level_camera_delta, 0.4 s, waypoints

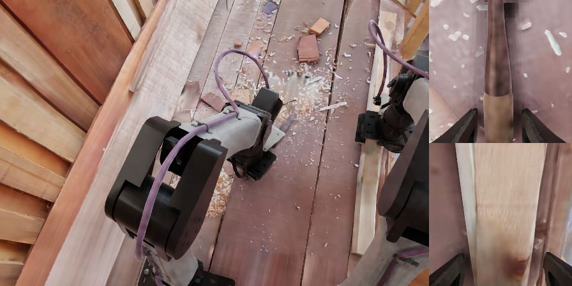R 296 706 292, 2 100 5, 96 -1 -29, 63. L -4 710 243, 0 100 0, 76 0 -65, 34. Camera 723, -12 91 40, 99 13 0

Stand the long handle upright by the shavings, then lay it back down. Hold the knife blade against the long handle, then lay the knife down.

R485430500499499501499 L495425485499500500499
